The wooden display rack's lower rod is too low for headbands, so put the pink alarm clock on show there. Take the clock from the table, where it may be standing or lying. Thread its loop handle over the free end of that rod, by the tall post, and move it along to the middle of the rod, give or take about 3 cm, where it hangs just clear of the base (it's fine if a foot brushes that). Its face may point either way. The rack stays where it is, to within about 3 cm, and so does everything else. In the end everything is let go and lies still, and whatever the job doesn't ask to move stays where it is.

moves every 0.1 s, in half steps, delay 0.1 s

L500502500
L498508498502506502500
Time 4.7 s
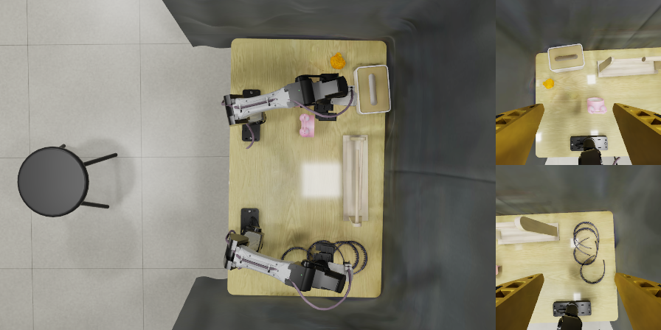C592 R558934153544590499496501400094 L561930290550587498496501400094

L498516496504514504500
L496522494508524506500
L494530492510534508500
L492538488510544508500
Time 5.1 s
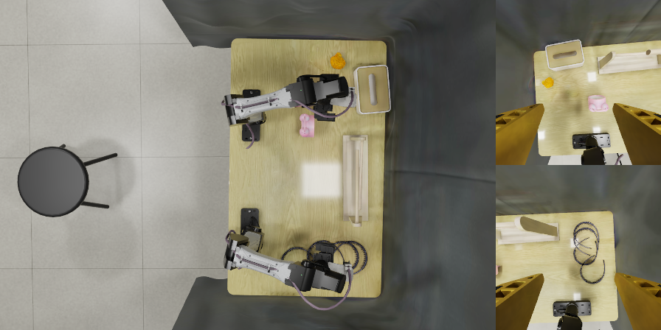C592 R558934153544590499496501400094 L560935290545589497486503401094

L488546484510552510500
L487548482510558510500
L485548482508564508500
L483550479506570506500
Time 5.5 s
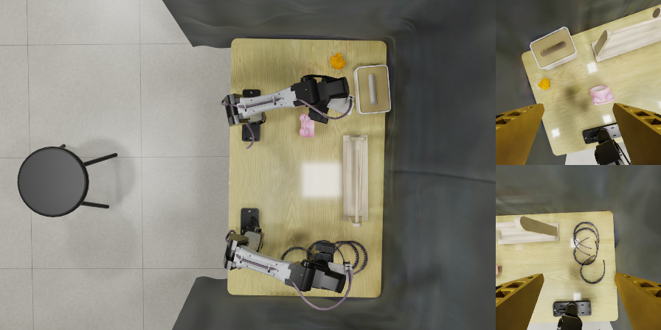C592 R558934153544590499496501400094 L557945288534593490460505408094

L479554477504574504500
L477554473502578502500
L477552473500580500500
L477546471498580496500
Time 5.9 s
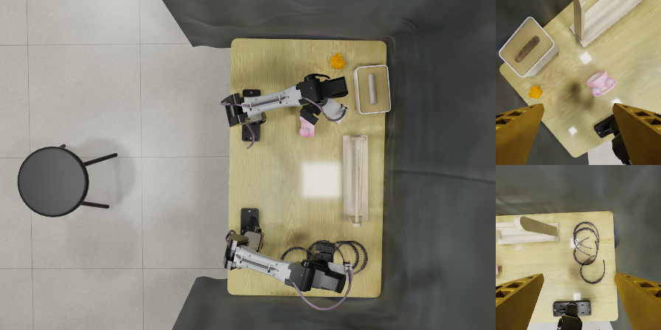C592 R558934153544590499496501400094 L551956285521596480430501428094

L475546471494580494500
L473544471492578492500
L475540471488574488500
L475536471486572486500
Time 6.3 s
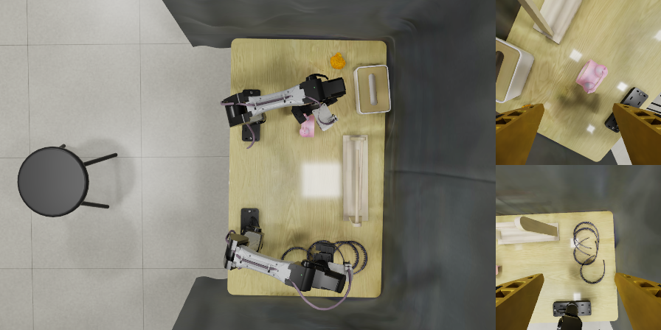C592 R558934153544590499496501400094 L545965281509595471410496457094

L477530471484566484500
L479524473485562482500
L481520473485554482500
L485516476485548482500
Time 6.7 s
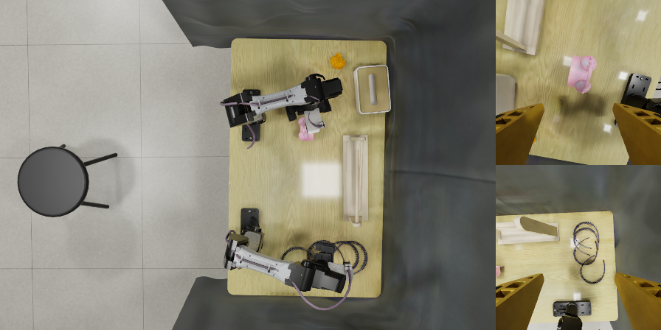C592 R558934153544590499496501400094 L540971278502593464402495482094

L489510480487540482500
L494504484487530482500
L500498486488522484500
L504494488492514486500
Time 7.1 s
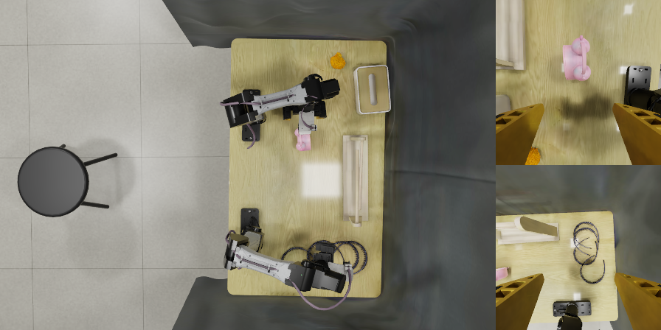C592 R558934153544590499496501400094 L538974277498591459400497498094

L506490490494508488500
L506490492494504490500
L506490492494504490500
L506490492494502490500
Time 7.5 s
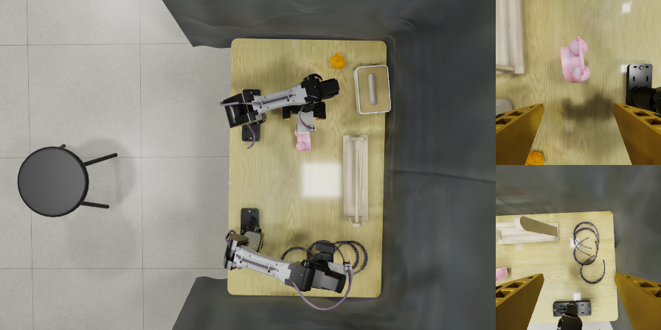C592 R558934153544590499496501400094 L538974276498591458400499501094

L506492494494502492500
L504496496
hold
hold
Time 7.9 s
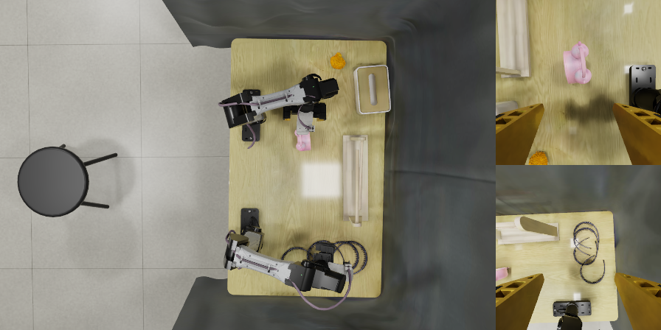C592 R558934153544590499496501400094 L538973275501590456400503502094

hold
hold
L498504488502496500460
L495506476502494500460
